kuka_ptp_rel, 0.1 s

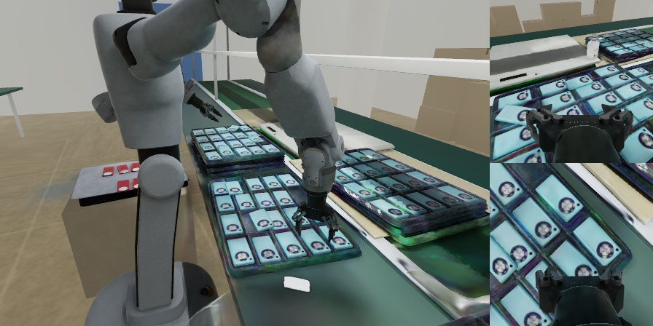R joints -133 -34 48 97 80 -26 -12, 401 -378 22, 12 12 -99, 71 -71 0, 80. L joints 110 -67 -91 -113 -14 28 68, 308 470 181, 76 -30 -57, -38 -93 -2, 102. Camera 32 -954 523, 25 89 -38, 96 -28 0

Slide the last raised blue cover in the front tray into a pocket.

R: PTP_REL {A1 0.98, A2 -0.78, A3 -1.42, A4 0.35, A5 1.25, A6 0.66, A7 0.29}
R: GRIP(79.6)
